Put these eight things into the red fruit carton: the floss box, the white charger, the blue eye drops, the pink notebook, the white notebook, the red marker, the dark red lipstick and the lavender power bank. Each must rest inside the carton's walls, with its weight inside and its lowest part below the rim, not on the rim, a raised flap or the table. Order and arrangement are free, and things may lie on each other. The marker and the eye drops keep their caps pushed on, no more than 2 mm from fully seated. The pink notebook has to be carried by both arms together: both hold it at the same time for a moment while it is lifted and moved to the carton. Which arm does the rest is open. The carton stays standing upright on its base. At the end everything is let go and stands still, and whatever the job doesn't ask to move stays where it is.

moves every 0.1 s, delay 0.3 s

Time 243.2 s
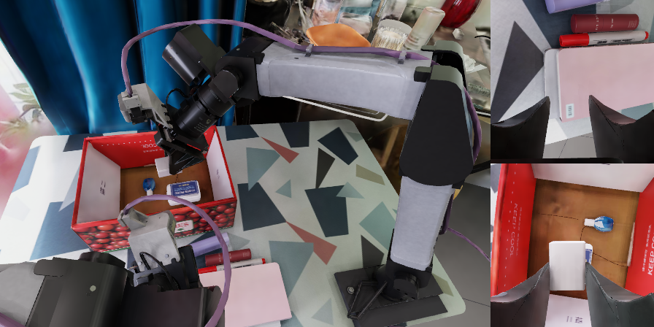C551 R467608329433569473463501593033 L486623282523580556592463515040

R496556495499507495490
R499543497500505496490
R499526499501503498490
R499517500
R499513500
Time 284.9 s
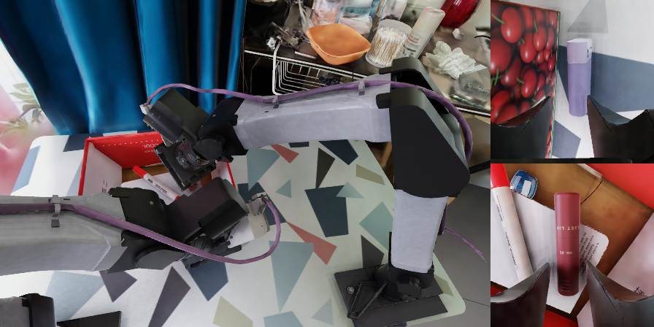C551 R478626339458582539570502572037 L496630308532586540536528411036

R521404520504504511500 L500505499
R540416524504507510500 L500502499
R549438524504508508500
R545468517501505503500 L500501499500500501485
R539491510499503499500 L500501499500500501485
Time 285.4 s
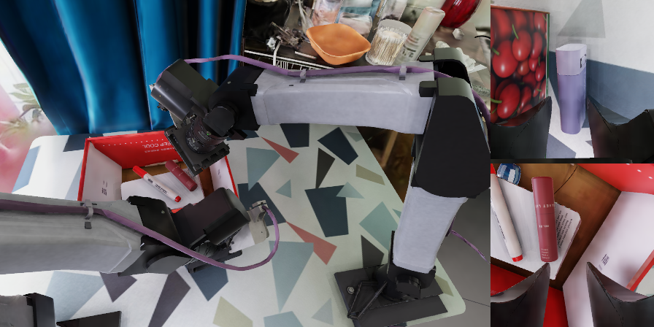C551 R491606345462582542576502565037 L496634308531586540536528411036

R521498503 L500501500500500501480
R509495497 L500501499500500501486
R502488495500497502500 L507480499501504498476
R501488495500497503500 L514458499501507496477
R501487496501497503500 L518433495501513495477
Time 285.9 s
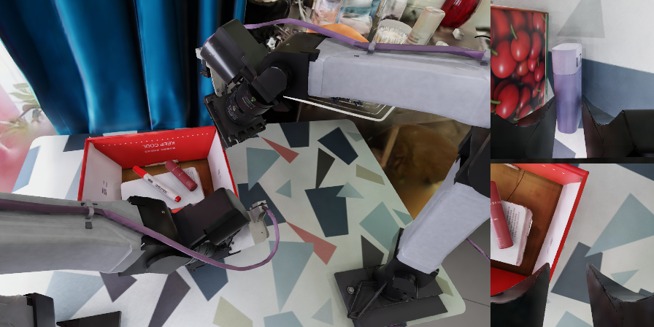C551 R502604350466583545580501559037 L496634308531586540535528411024

R500487496501497503500 L527411494502518491490
R500489497501497503500 L522402496501523491490
R500494498 L511404499499527492490
R500498499 L489422512495531496490
L472437526493532498490
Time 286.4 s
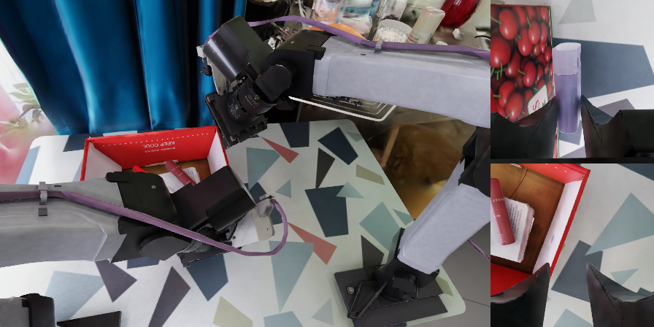C551 R502601349463582544579502561037 L497612304532590529519524405023

L460457536494532499490
L458471540495533498490
L456489542495533499490
L455498545497533499490
L461519540497531498490
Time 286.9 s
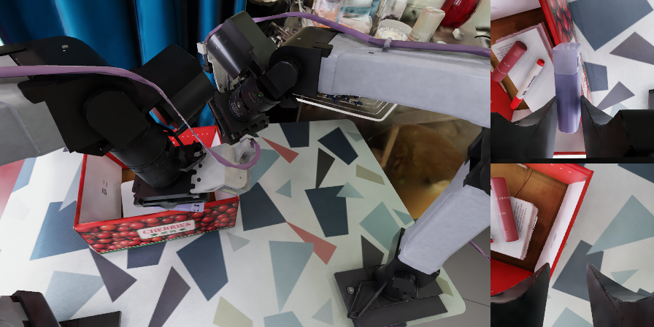C551 R502601348462582544578503562037 L480596314530595506496508400023

L464536533497530499490
L480542520498524499490
L491543509499519499490
L501533503501512498490
L502524499500508498490
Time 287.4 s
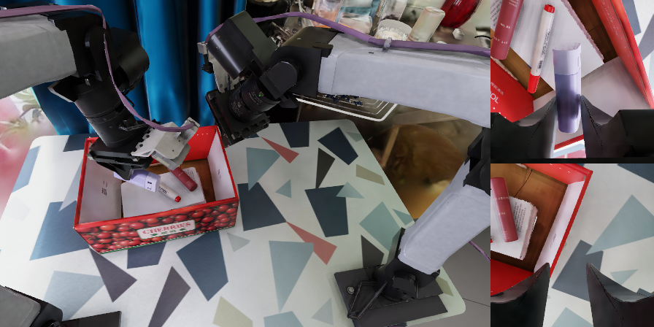C551 R502601349462582544578503562037 L461610328525596486466495406023

L503516498500504499490
L503512498
L503506498
L502502498
L502500499
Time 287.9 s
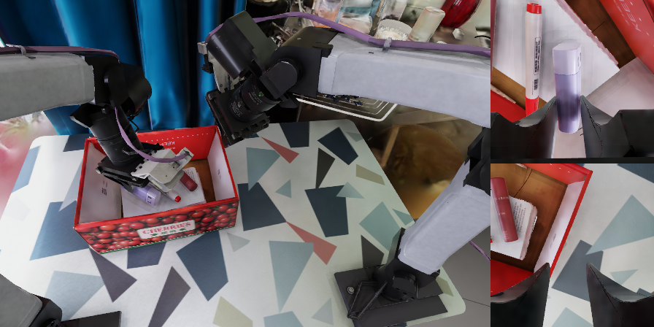C551 R502601349462582544578503562037 L461620328524596484459495409023

L502499500
L502499500
L502499500
L502499500
L502499499
L502499500
L502499500
L502499500
L502499500
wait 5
L500499500500500499514
L500499500500500500513
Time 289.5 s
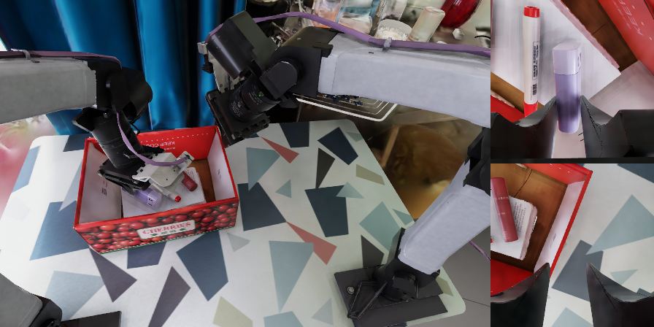C551 R502601349462582544578503562037 L461620328525596484458495409023

L500499501501500500511
L499498501
L497481504503499499500
L495463508505499499500
L488446503506495497500
L480438497506491495500
